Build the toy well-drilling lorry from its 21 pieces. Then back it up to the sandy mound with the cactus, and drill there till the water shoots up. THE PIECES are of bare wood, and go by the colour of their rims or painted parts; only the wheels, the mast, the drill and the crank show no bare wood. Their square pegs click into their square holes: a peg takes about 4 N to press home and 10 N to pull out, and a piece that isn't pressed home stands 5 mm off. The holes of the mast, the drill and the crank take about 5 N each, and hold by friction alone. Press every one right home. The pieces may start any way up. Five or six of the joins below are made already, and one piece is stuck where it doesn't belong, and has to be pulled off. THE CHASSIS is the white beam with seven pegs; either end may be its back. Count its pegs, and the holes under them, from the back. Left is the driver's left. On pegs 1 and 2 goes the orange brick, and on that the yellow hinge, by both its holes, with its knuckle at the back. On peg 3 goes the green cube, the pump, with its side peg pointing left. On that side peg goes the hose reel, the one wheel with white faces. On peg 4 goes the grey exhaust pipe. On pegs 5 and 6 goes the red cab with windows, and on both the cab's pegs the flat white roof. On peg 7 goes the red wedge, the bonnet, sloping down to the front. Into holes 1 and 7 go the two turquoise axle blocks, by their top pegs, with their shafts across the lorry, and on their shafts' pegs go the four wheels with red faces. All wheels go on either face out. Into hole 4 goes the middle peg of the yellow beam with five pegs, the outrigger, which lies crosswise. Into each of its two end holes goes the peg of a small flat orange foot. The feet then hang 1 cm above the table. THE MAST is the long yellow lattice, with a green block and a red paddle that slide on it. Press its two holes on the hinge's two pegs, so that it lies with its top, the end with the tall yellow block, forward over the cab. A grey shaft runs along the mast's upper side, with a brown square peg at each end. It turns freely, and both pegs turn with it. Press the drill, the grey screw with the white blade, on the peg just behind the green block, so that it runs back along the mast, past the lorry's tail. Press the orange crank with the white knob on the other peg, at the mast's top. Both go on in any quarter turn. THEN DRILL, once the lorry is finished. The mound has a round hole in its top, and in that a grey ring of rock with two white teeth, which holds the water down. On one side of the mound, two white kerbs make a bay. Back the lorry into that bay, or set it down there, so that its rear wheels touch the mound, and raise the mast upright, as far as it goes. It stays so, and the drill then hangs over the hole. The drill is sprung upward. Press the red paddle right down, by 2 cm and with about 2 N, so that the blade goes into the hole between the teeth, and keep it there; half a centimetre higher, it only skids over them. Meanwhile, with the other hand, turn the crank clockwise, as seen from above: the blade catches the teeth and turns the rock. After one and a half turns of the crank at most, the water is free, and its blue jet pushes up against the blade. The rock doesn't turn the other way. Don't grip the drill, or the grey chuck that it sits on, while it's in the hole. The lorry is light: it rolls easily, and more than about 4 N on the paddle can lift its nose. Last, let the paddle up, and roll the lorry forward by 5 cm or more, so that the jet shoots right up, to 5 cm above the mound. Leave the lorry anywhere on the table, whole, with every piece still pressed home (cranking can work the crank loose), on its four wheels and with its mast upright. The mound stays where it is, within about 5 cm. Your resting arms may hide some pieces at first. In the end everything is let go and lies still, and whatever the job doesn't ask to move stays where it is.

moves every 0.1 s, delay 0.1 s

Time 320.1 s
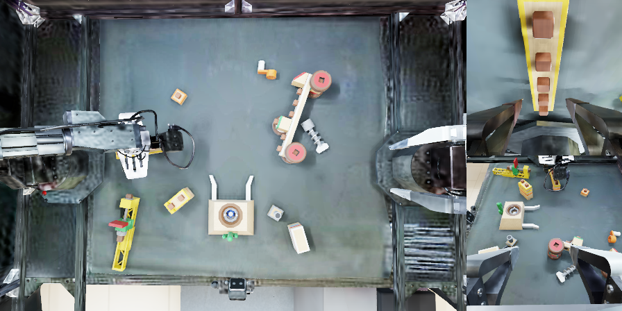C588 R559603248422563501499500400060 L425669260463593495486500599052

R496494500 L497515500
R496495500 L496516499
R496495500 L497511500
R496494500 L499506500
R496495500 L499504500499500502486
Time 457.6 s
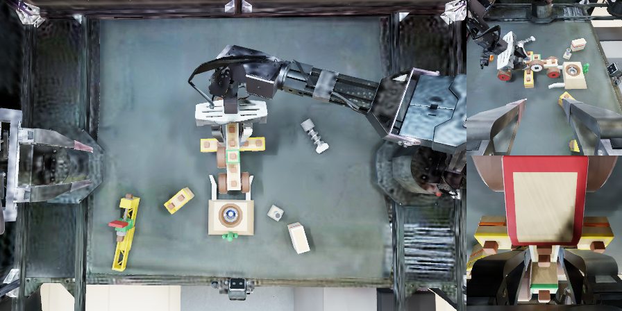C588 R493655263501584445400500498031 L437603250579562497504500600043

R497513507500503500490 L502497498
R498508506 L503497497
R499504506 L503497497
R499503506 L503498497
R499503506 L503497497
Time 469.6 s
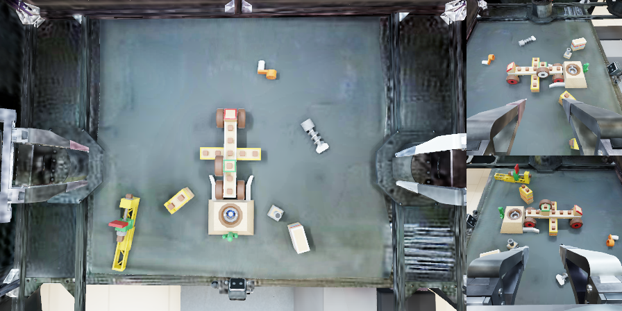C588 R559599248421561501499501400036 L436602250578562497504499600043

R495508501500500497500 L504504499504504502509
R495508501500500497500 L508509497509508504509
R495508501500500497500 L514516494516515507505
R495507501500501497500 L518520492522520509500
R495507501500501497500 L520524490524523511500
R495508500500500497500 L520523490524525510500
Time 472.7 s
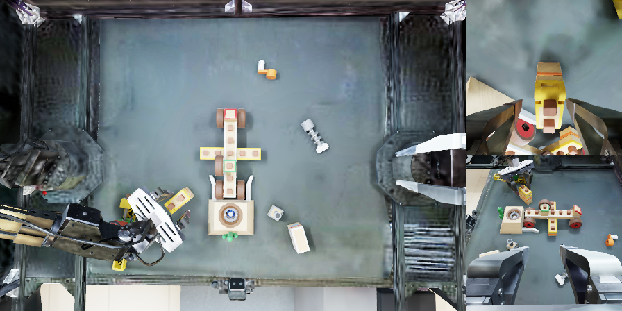C588 R559599248420561502498501400036 L459665226521596516564499423051

R495508500500500497500 L494499503
R494508500500500497500 L494499504
R494508500500500497500 L494499503
R495507499500499497500 L494499503
R495507499500500497500 L494499503
R495509500500500496500 L494499503
R495508499500499497500 L494499503
R495507501500500497500 L493500503
R494508501500500497500 L495498503
R495508501500500497500 L496498503
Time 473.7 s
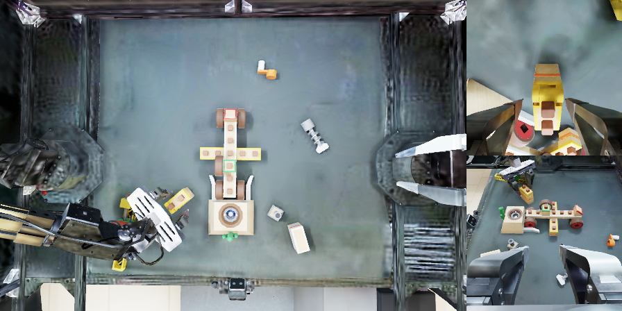C588 R559599247421561501499500400036 L458665227520597516564499423051

R494508501500500497500 L496498502
R495508501500500497500 L496498502
R495508502501500497500 L496498502
R495508501501500497500 L496498503
R495508501501501497500 L496498502
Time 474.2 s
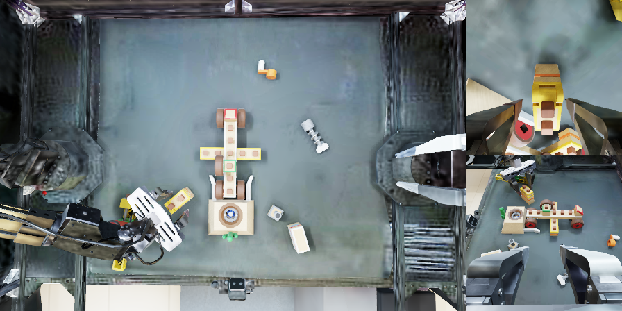C588 R559599247420561501499500400036 L458665227520597516564500423051

R495509501500501496500 L497497502
R495508500500499497500 L498496501
R495508501500500497500 L498496502
R495508502500501497500 L498497501
R495508500500500497500 L499498500
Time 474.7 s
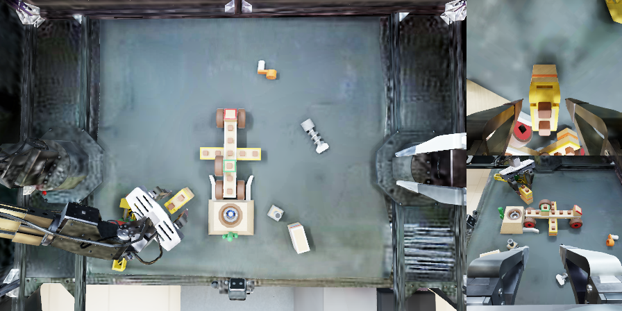C588 R559599248421561501498500400036 L457665227520597516564500423051

R495508500500500497500 L499498501
R495508500500500497500 L499498500
R495508500500500497500
R494508500500500497500
R495508500500500497500 L499498501
R495508500500500497500 L498499501
R495509499500500496500
R494508500500500497500
R495508499500499497500
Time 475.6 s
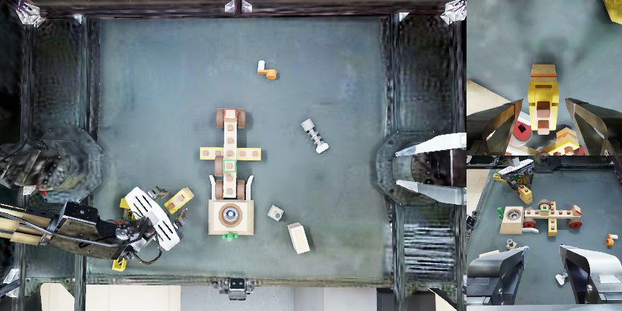C588 R559599248421561502498500400036 L457665227520597516564500423051

R495508500500499497500
R495508501500500497500
R495508502500501497500
R495508501500500497500
R495508501500500497500
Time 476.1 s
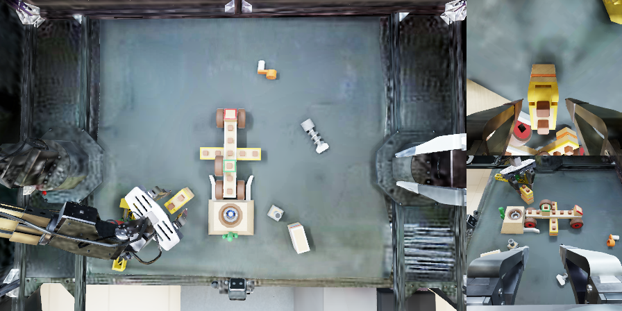C588 R559599247420561501499500400036 L457665227520597516564500423051

R495508501500500497500 L501504500
R495508501500500497500 L502509500
R494508501501500497500 L502513501
R495508501501501497500 L502516502
R495508500500500497500 L502517503
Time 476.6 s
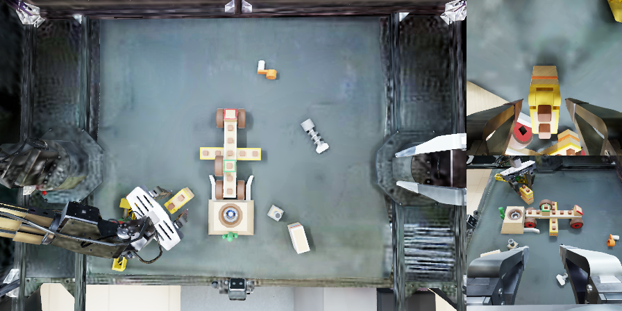C588 R559599248420561501498500400036 L458667227521596516563499422051

R495507500500499497500 L502517503500498500500
R495508501500500497500 L501513503
R495508502500501497500 L501508503
R495508501500500497500 L500505502501499501486
R495508500500500497500 L500504503501499501486
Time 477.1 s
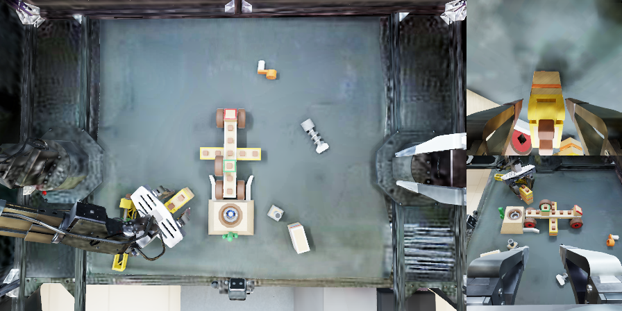C588 R559599248420561501499500400036 L458671227522596516563498423049

R495508500500500497500 L499504502500499501460
R495508500500500497500 L500503502500499501461
R495508500500500497500 L500503502500499501471
R495508500500500497500 L500503503501499501471
R495508500500500497500 L500503502500499501471
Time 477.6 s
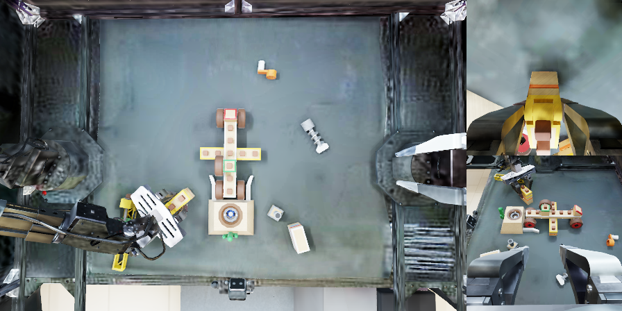C588 R559599248420561501498500400036 L458671227522596516564498423030

R495508500500500497500 L500504502
R495508500500500497500 L500503502
R495508500500500497500 L500503502
R494507499500500497500 L500503502
R495508500500500497500 L500503502
R495507499500499497500 L500503502
R495508501500500497500 L500503502
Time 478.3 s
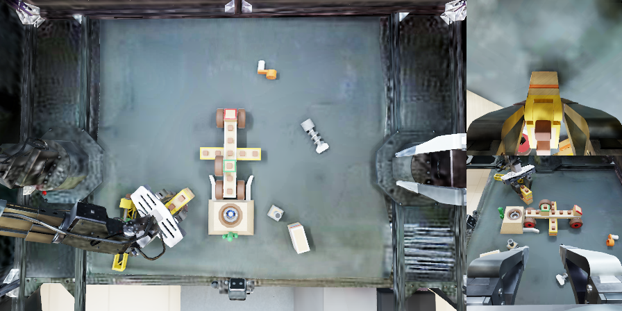C588 R559599248420561501499500400036 L458671227522596516564498423030

R494508501500500497500 L500503502
R495508501500500497500 L500503502
R495508501501500497500 L500504502
R495508502501500497500 L500503502
R495508501500500497500 L500503502
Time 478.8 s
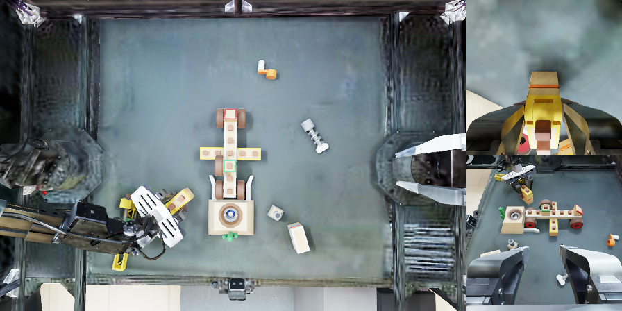C588 R559599248420561501499500400036 L458671227522596516564498423030

R495508500500500497500 L500503502
R495508501500500497500 L500503503
R495508501500500497500 L500503502
R495508500500500497500 L500503502
R495508501500501497500 L500503502
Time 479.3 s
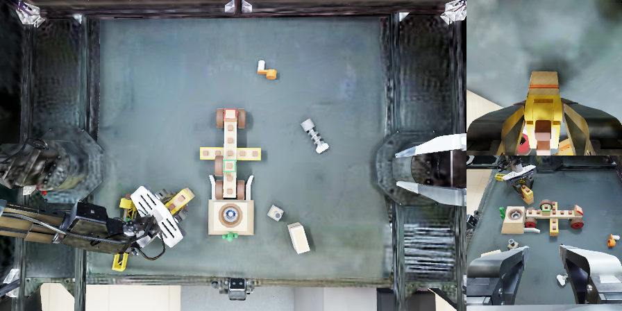C588 R559599247420561501499500400036 L458671227522596516564498423030

R495508501500500497500 L500503502
R495508500500500497500 L500503502
R495508501500500497500 L500503502
R495508501500500497500 L500503502
R495509501500500496500 L500504503
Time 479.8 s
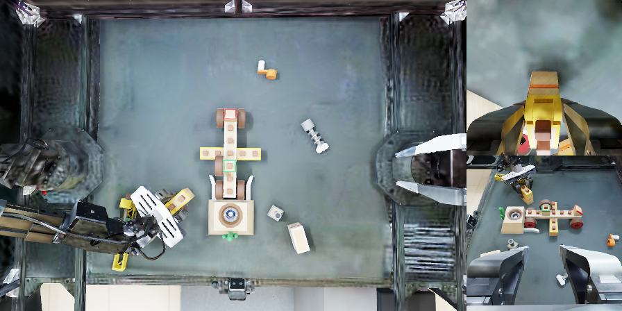C588 R559599247420561501499500400036 L458671227522596516564498423030

R495508501501500497500 L500503502
R495508501501500497500 L500503502
R495508501501500497500 L500503502
R495508500500500497500 L500503502
R495507500 L500503502
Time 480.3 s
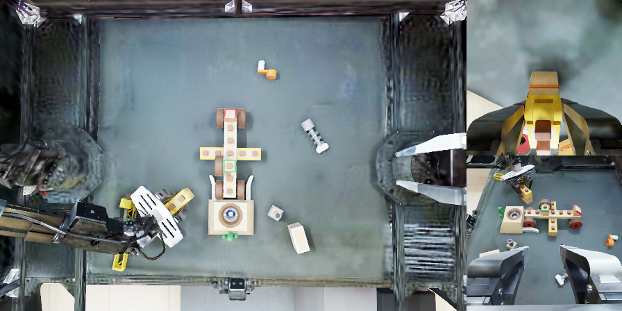C588 R559599248421561501499501400036 L458671227522596516564498423030

R495508499500500497500 L500503502
R495508500500500497500 L500490501
R495507500500500497500 L499476500500500500490
R495508500500500497500 L515462501500492500490
R495508500500500497500 L534452502500484498490
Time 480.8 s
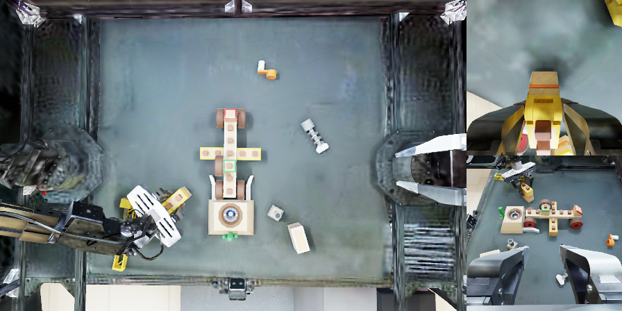C588 R559599248421561501499500400036 L457667228519597517565501424030

R495508501500500497500 L547447506501476499490
R495508501500500497500 L550447510501471500490
R495508501500500497500 L549453513500468500490
R495507501500500497500 L547459515499467499490
R495508501500500497500 L545470516499466498490
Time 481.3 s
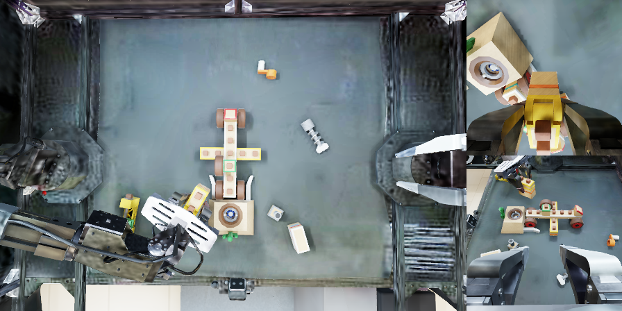C588 R559599247421561501499500400036 L475647231511596525589502454030

R494507502501501497500 L543477516498466497490
R495508502501501497500 L536489514498472497490
R495508500500500497500 L529495513499478497490
R494508500500499497500 L518506507499488498490
R494508500500500497500 L510512503499494498490
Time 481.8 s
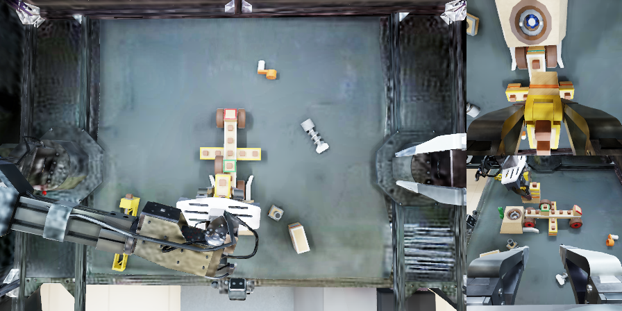C588 R559599248421561501499500400036 L488643237501596527600501494030

R495508501500500497500 L507508500499498497490
R495508500500500497500 L505503500
R495508500500500497500 L502500500
R495508501500500497500 L502499501
R495508501500500497500 L502498502
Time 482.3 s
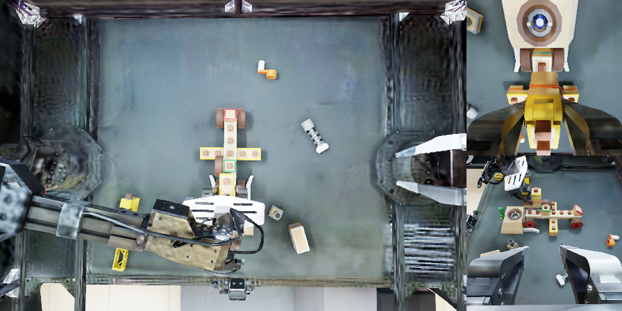C588 R559599248420561501499500400036 L490645237501596526600500497030

R495507501500500497500 L502499501
R495508501501500497500 L502498501
R495508501501500497500 L502498501
R495508501500500497500 L502498501
R495508500500500497500 L502498501
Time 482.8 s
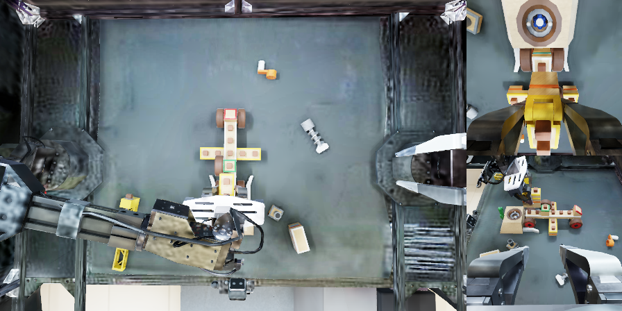C588 R559599248420561501499501400036 L490646237501596526600500497030

R495508500500500497500 L502498501
R495508500500500497500 L502498501
R495508500500500497500 L502498501
R495508500500500497500 L502498501
R495508500500500497500 L505500501
R495508500500500497500 L508503499499500498490
R495507500500500497500 L508508500
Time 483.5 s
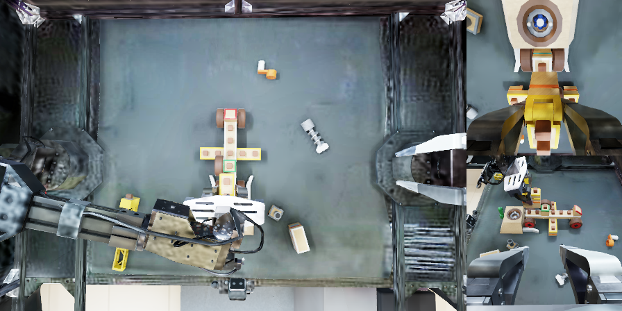C588 R559599248420561501499501400036 L490646237501596526600499497030

R494507500500500497500 L507509500
R495507500500500497500 L504512500
R494508499499500497500 L502513501
R495508500499500497500 L499509502
R495508500500500497500 L498505504
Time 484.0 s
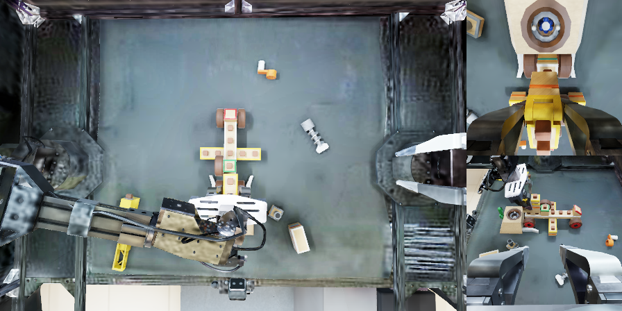C588 R559599248420561501499500400036 L492651237503597526600498497030

R495508501500500497500 L498503503
R495508500500500497500 L500500503
R495508501500500497500 L500497501
R495509501500500496500 L499497501
R495508501500500497500 L500497500
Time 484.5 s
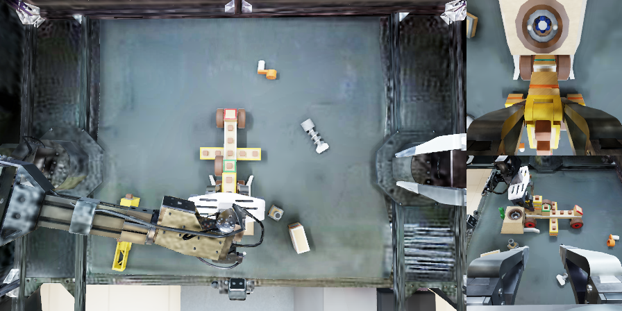C588 R559599247420561501499500400036 L491653237502597526600499497030

R495507501501500497500 L499497500
R495508501501500497500 L500496500
R495508500500500497500 L500495500
R495508500500500497500 L499496499
R495507500500500497500 L499496499
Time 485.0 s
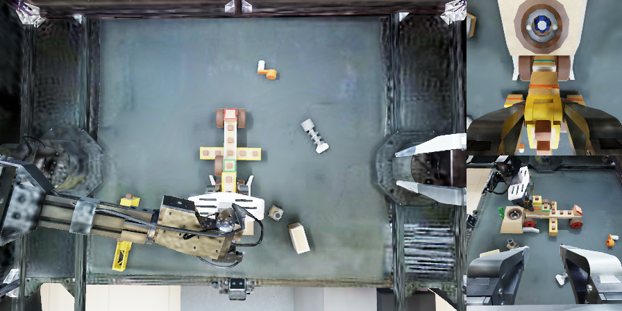C588 R559599248421561501499501400036 L491654237502597526600499497030

R495508500500500497500 L499495499
R495508500500500497500 L499496500
R495508500500500497500 L499495499
R495508500500500497500 L500495499
R495508500499500497500 L499495499
R494508500499500497500 L500495499
R495509500500500496500 L499494499
R495508501501500497500 L499495499
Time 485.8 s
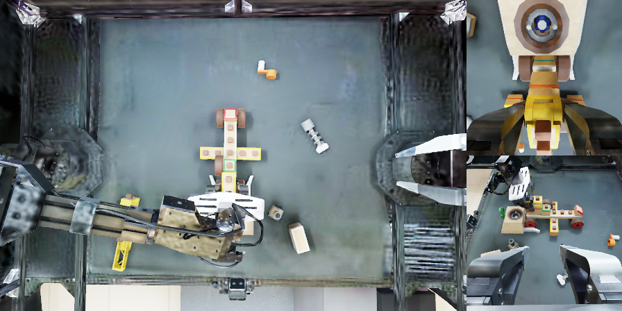C588 R559599248421561501499500400036 L491654238502597526600499497030

R495508500500500497500 L500495500
R495508500500500497500 L500495499
R495508500500500497500 L499495499
R494508500500500497500 L499496500
R495508500500500497500 L500498500
R495508500500500497500 L499499500
R494507500499500497500 L500499500
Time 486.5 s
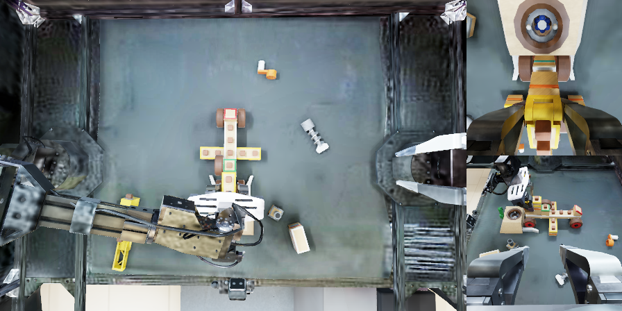C588 R559599248421561501499501400036 L491654238502597526600498497030

R494507500500500497500 L499500500
R494507500500500497500 L499500500
R495508500500500497500 L499500499499499500490
R494507500500500497500 L498501499
R495508500500500497500 L497502498499499501490
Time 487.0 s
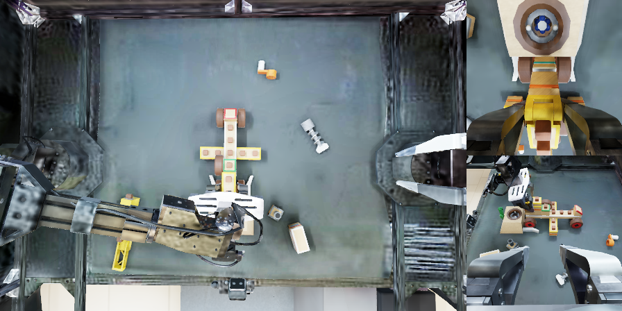C588 R559599248421561501499501400036 L491655238503597526600498497030

R495507500 L497503498
R495507500 L497503498
R495508500500500497500 L497503498
R495507500500500497500 L497503498
R494508500500500497500 L497503498
R494508500500500497500 L497503498
R494508500500500497500 L497503498
R495508500500500497500 L497502498
R495509500500500496500 L497503498
R495508500500500497500 L497503498
R494508500500500497500 L498503498
R494508499499500497500 L497503498
R494508500500500497500 L497503498
R495508500500500497500 L497503498
R495508500500500497500 L495507497499499503490
R495508500500500497500 L494511496498499504490
R495508500499500497500 L492516495498499504490
R495508500500500497500 L491518495498499504490
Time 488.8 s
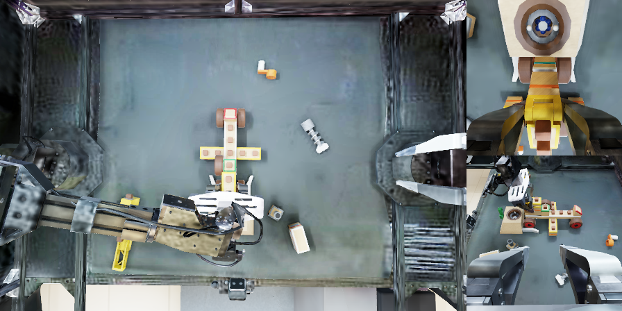C588 R559599248420561501499500400036 L491655238503597525600498498030

R495508501500500497500 L490522494498499505490
R495508500500500497500 L489524492498499506490
R495508501500500497500 L488520493498499506490
R495508500500500497500 L485520492498499506490
R495508500500500497500 L489520491498499506490
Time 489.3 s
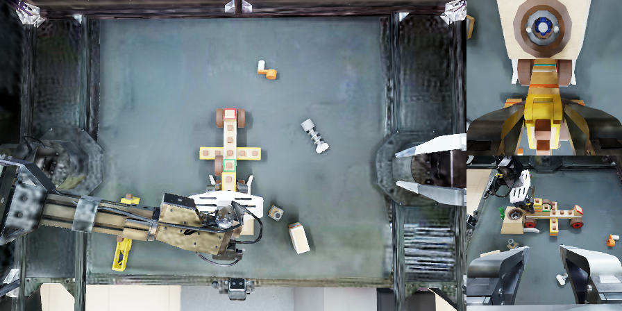C588 R559599247420561501499500400036 L491656237503597524600497498030

R495508501500500497500 L492520491498499506490
R495508501500500496500 L489519493498499506490
R495508501500500497500 L487520496498499506490
R495508501501500497500 L489520496499499507490
R495508501501500497500 L493520495499499507490
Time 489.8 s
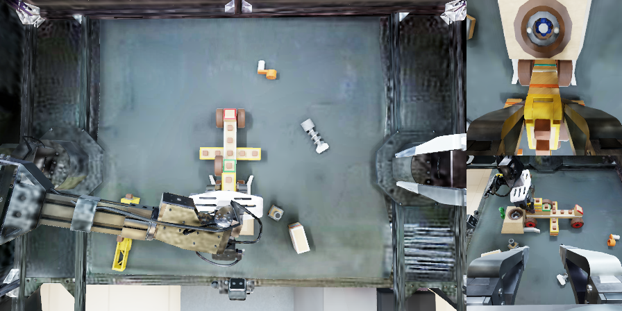C588 R559599247421561501499500400036 L491656237504597524600497498030

R495508501500500497500 L491519494499500507490
R495508500500500497500 L489520494499499506490
R495508501500500497500 L493512495500500504490
R495508500500500497500 L497506498501500502490
R495508501500500497500 L499501499501501501490
R495508501500500497500 L501497501502501500490
R494507501500500497500 L500498501
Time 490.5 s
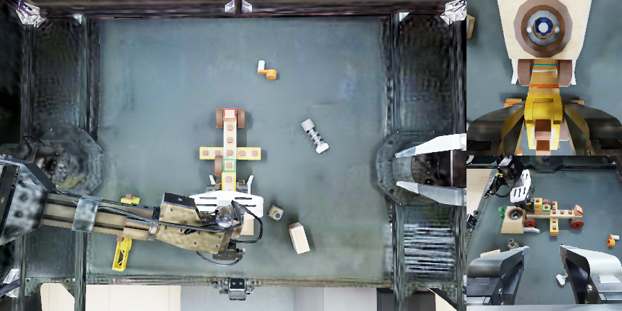C588 R559599247421561501499500400036 L491656237503597524600497499030

R495508501500501497500
R495508501501500497500
R495508500500500497500
R495508500500500497500
R495508500500500497500
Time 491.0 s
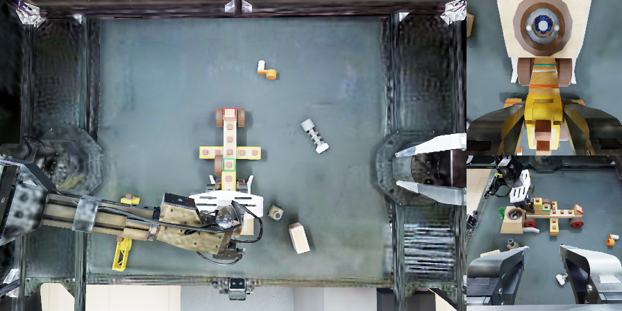C588 R559599248421561501499500400036 L491656238503597525600498499030

R495508500500500497500
R495508500500500497500
R495508500500500497500
R495508500500500497500
R495508500500500497500
R495508500500500497500
R494507500500500497500
R494508499500500497500
R495507500500500497500
